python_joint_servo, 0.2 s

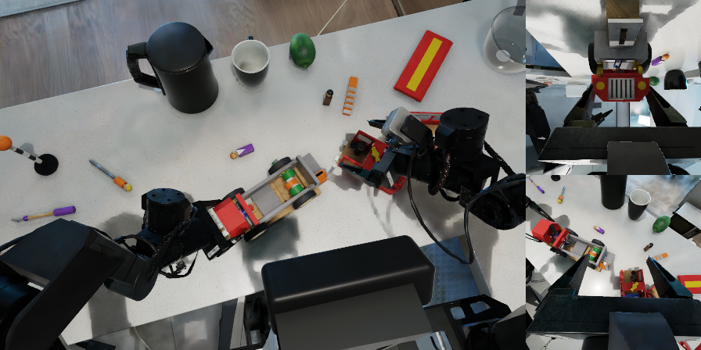R joints 18 93 -29 -42 19 -20, 353 -163 215, 59 57 -57, 70 -72 0, 94. L joints -29 110 -25 -46 -18 -145, 282 99 107, 28 -64 -71, 91 40 0, 75. Camera 169 52 816, 26 -5 -96, -18 -98 0
right.servo_j([0.314, 1.618, -0.498, -0.741, 0.325, -0.348])
right.gripper.move(0.094)
left.servo_j([-0.511, 1.915, -0.442, -0.801, -0.313, -2.531])
left.gripper.move(0.075)

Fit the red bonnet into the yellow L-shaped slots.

left.servo_j([-0.517, 1.923, -0.444, -0.812, -0.310, -2.530])
left.gripper.move(0.035)
